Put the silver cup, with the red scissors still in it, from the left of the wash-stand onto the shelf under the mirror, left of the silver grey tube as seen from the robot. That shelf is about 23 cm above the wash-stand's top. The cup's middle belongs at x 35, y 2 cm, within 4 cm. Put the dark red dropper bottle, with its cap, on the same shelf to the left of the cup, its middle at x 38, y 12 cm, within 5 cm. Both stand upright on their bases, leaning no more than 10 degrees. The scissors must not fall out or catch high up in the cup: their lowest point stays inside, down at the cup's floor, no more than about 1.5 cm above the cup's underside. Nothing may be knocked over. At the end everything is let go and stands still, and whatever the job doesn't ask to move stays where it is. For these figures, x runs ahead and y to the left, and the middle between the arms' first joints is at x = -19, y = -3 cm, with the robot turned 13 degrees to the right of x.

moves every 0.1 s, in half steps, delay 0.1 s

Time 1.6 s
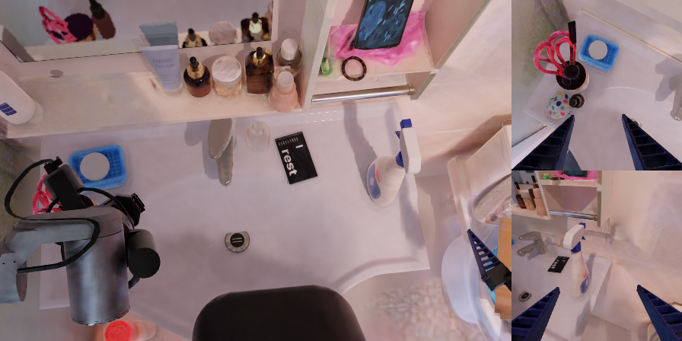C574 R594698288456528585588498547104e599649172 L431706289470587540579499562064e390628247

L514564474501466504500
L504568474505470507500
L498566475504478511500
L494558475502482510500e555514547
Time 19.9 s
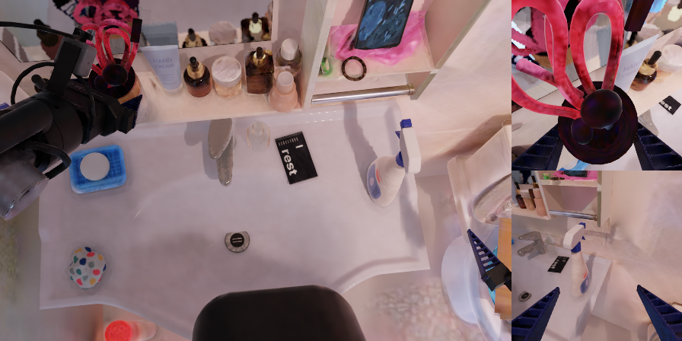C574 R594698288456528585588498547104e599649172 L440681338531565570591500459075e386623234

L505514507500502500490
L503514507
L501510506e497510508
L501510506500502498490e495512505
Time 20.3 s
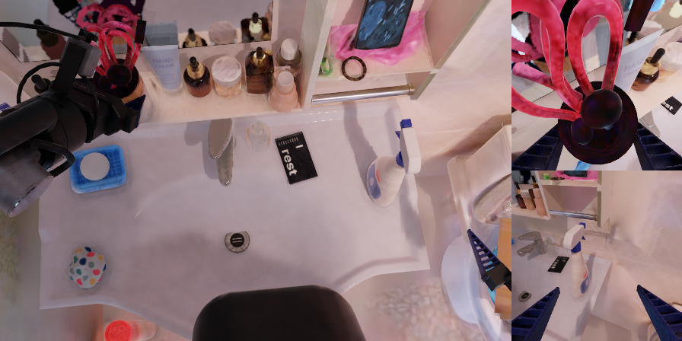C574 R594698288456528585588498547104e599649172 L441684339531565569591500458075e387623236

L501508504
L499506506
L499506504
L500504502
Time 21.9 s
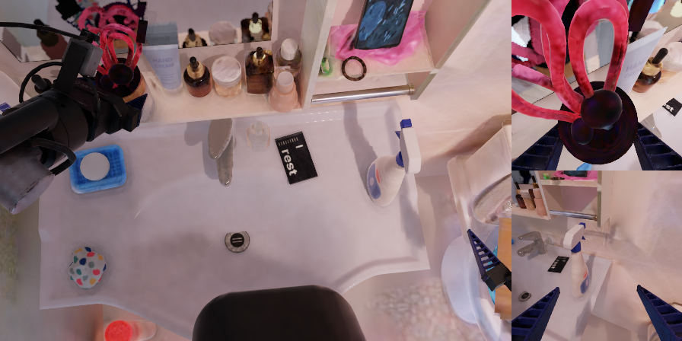C574 R594698288456528585588498547104e599649172 L441685341533564569591500458076e386624237

L500500500500500500512
L502496500
L502496500
hold
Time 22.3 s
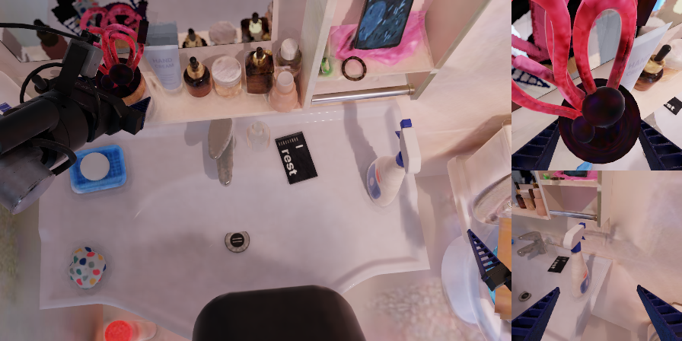C574 R594698288456528585588498547104e599649172 L441686340532565569591500458089e386625236

hold
L494490487
L486482472
L480470458
L479460450
L478452448
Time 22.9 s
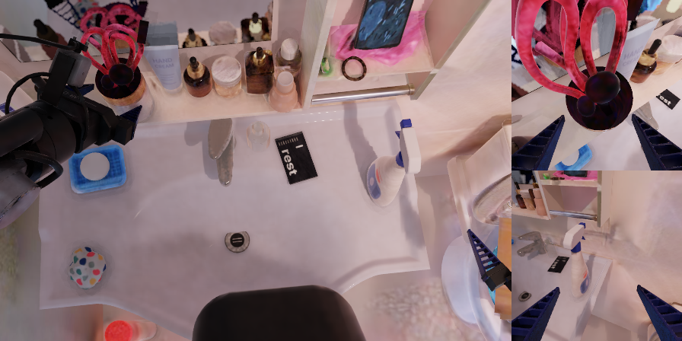C574 R594698288456528585588498547104e599649172 L437682334532565569591500458089e383626230

L477448450
L482452459
L487458468
L493478483
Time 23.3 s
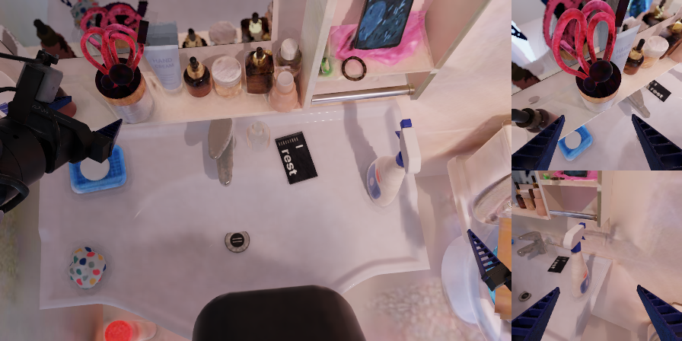C574 R594698288456528585588498547104e599649172 L433672324532565569591500458089e379629221

L499492496
hold
hold
hold
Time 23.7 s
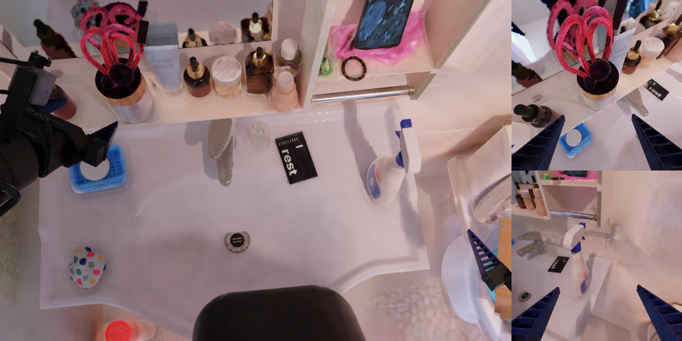C574 R594698288456528585588498547104e599649172 L432670323532565569591500458089e378630219

hold
hold
hold
hold
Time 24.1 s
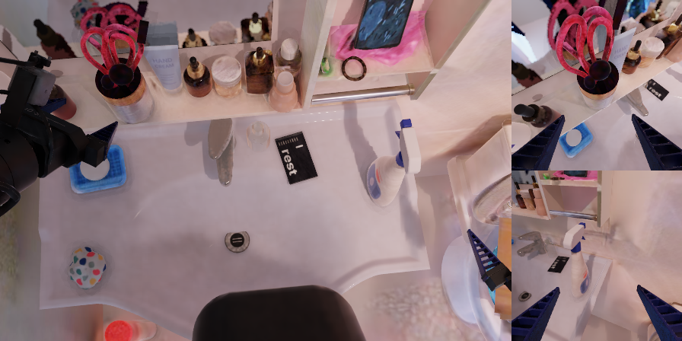C574 R594698288456528585588498547104e599649172 L432670323532565569591500458089e378630219

hold
hold
hold
hold
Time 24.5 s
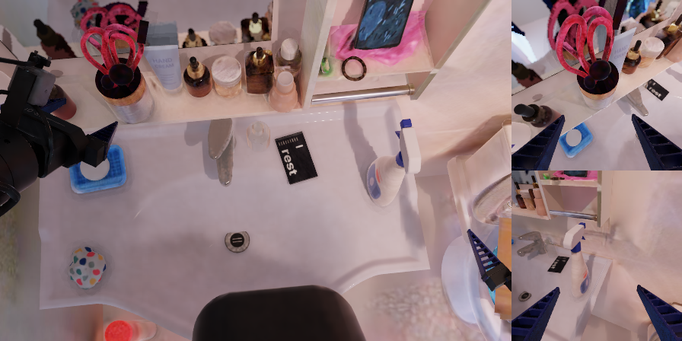C574 R594698288456528585588498547104e599649172 L432670323532565569591500458089e378630219

hold
hold
hold
hold
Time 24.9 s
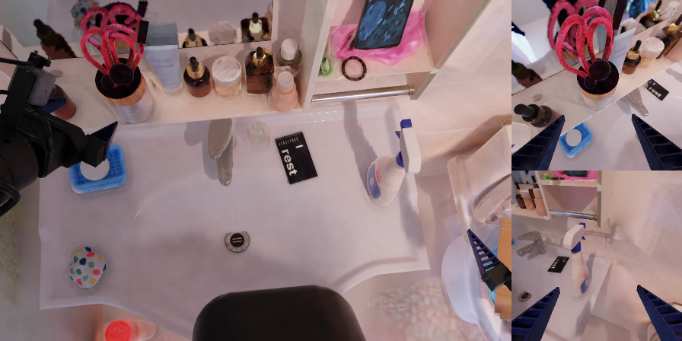C574 R594698288456528585588498547104e599649172 L432670323532565569591500458089e378630219

done
